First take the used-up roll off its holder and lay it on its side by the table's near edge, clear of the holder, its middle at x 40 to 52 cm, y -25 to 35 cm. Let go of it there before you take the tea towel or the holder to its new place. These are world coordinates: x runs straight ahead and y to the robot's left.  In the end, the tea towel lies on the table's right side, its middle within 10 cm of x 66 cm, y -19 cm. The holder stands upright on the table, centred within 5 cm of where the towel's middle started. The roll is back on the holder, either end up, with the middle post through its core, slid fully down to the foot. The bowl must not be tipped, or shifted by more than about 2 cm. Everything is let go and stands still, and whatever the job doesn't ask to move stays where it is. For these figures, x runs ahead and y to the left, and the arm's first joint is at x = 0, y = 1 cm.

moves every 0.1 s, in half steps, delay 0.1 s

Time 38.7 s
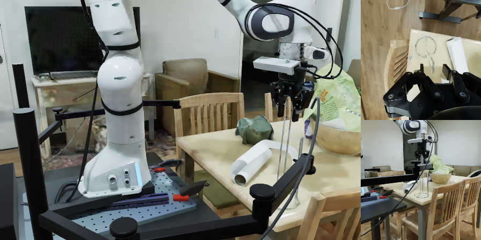C518 R583576478500600499447501585049e475458477

R495514498
R495504498500500500460
R495500498500500500460
R493500498500500500460
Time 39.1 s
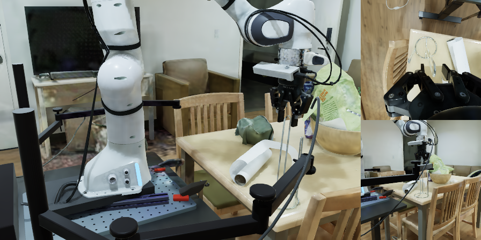C518 R583577478500600499447501585037e477458477

R493500498500500500462
R493500498500500500472
R495500498500500500481
R496498499500500500490
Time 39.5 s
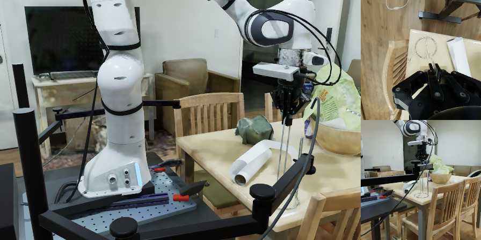C518 R583577478500600499447501585005e476458477

R496498499500500500495
R496498499500500500495
R496498499500500500495
R497498499
R497498499
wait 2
R498472501
R500444500
R500400500
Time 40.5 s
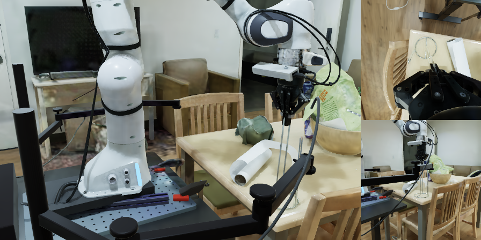C518 R582576478500600499447501585005e474458477

R500362500
R508344525
R512342549
R519386574500496500495
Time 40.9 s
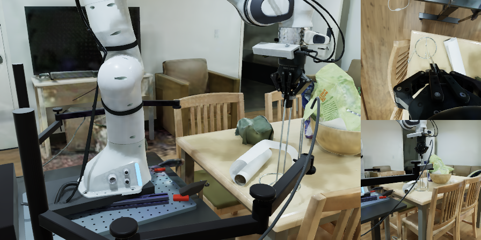C518 R582557479501600499447501585005e468457477

R524430593
R527466603499494504495
R524486583500496506495
R528492581500496506495
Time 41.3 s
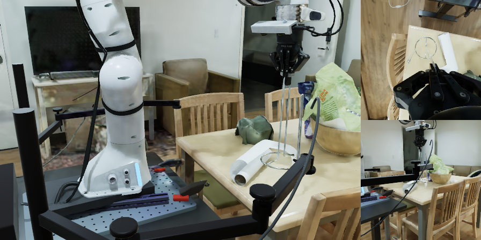C518 R584549493503600498444503583005e466457478

R533492584502496506495
R535490596502496506495
R533490584502496506495
R526490588502496506495
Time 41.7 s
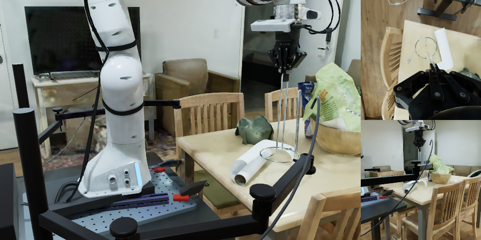C518 R586548503503600498443503582005e469457479

R521490592502496506495
R516490602502496506495
R513492588502496506495
R506492591502496506495
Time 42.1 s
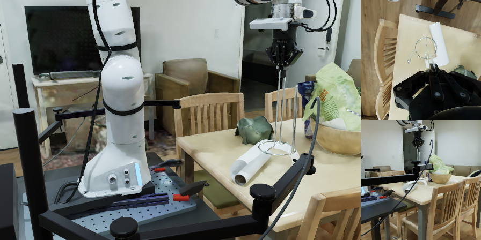C518 R586547516503600498440503580005e472457481

R499494591502498506495
R494494599502498506495
R495494584502498506495
R487496587500496506495
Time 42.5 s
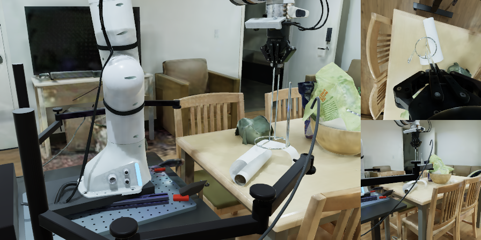C518 R584547526503600498439503579005e473458482

R481496587501496508495
R474498596500496506495
R481498580502498506495
R475498581502498506495
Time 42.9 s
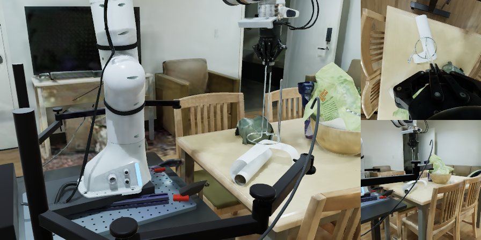C518 R580547538503600498438503578005e473458484

R468498581502498506495
R460500588502498506495
R467500577502498506495
R461500579502498506495
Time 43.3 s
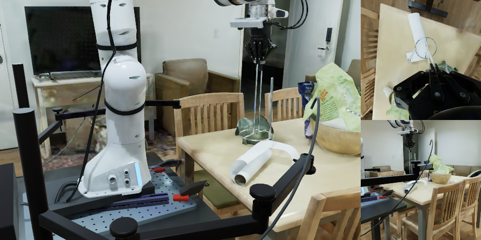C518 R574547547503600498437503577005e473458485

R458502580502498506495
R451502586502498506495
R459502573502500506495
R458502576502500506495
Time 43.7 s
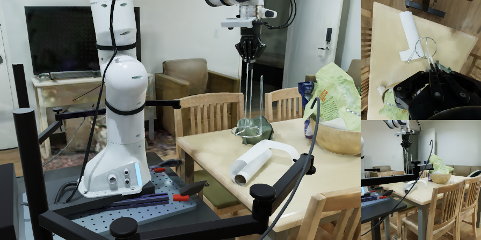C518 R567548557503600498436504576005e472458486

R457504578502498506495
R449504587502498506495
R460504575502498506495
R460502579502498506495
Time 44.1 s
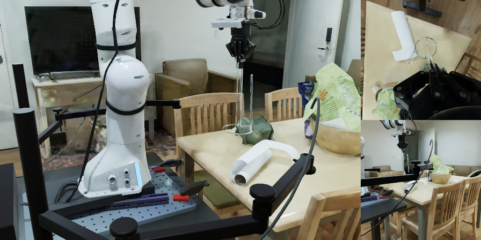C518 R559549566503600498435504576005e471458488

R461502583502498506495
R455500591504498505495
R464500580504498505495
R466514579
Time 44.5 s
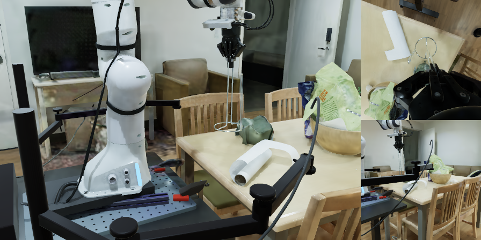C518 R551549575502600498434503575005e471458489

R466526581
R473530577
R483548563
R497562546
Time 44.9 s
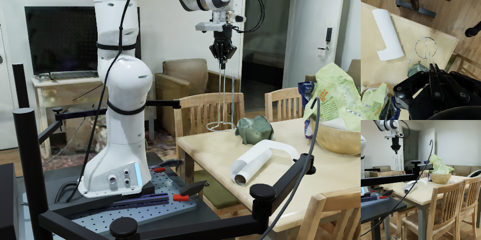C518 R545553583502600498434503575005e473459492

R505574532
R508582523
R505560520
R503554520
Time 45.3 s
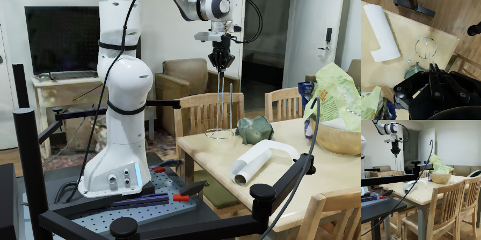C518 R546564584501600498434502575005e477460494

R502544518
R502542518
R500534519
R502530518
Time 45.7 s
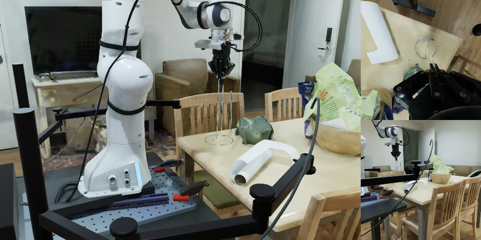C518 R546570585501600498433502575005e480461495

R502526518
R502524518
R501524516
R501524516
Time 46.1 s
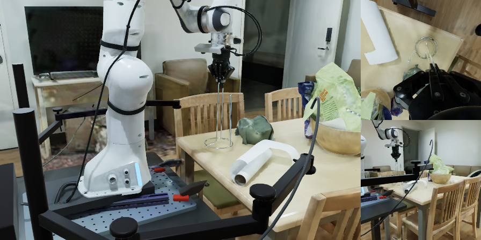C518 R546573585501600498433502575005e481461496

R501524516
R501522516
R502516518
R504510518
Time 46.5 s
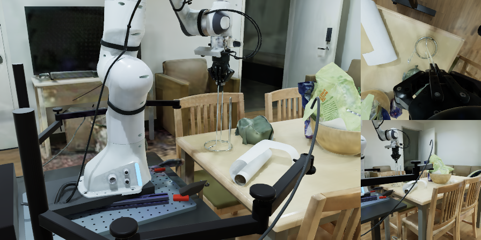C518 R546576585501600498433502575005e482462497

R504506518
R503502516
R503502516
R503502516
R503502516
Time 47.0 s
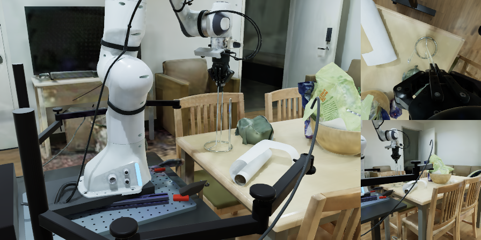C518 R546577585501600499433502575005e483462497

R503502514
R502500512
R501498510
R500498506
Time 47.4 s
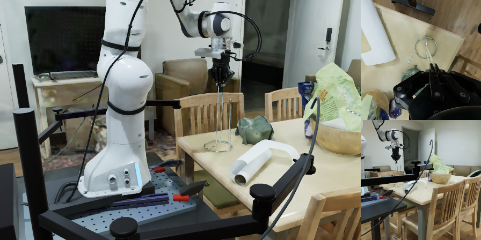C518 R546577587501600499434501575005e483462497

hold
hold
R499498496
R498498494
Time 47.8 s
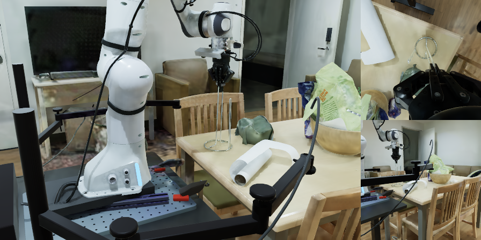C518 R546577587501600500434501575005e484463498

R498498494
R498498494
R498498494
R498498494
R499498496
R499498496
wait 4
R499498498500498500540
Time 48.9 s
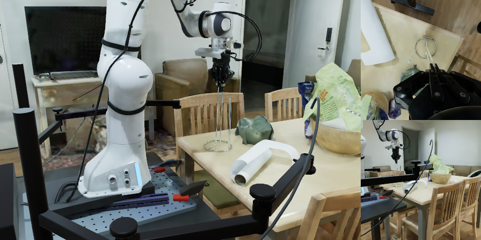C518 R546577587500600499434501575005e484463498

R499498498500498500540
R499498498500498500540
R499500498498498501535
R499504498498498501526
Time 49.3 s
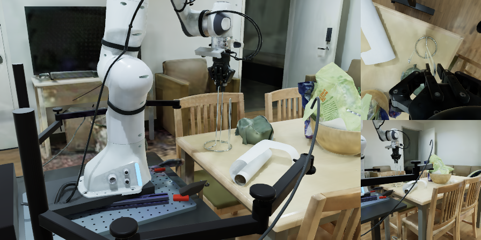C518 R546576587501600499434501575032e484462498

R499506498500498500518
R500506500500498500509
R500506500
R500506500
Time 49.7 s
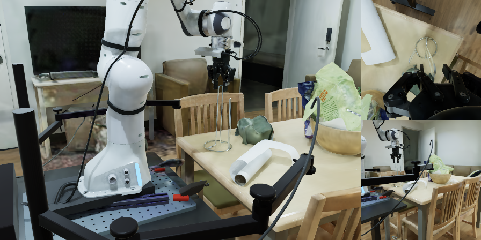C518 R546576587500600499433501575050e484462498

R500506500
R500506500
R500506500
R500504500
R501504502
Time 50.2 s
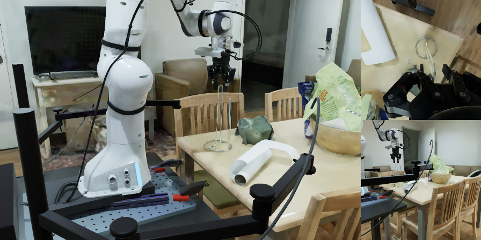C518 R546576587500600499433501574050e483462497

R503462501
R503420501
R508400487503512503538
R509390471507524508538
R514422453511538513535
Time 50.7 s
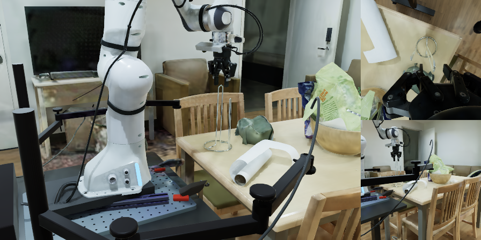C518 R547568586500600500436500577061e481461496

R517456439514546516527
R517484433515552518518
R516500429515556518509
R512504430515558518500
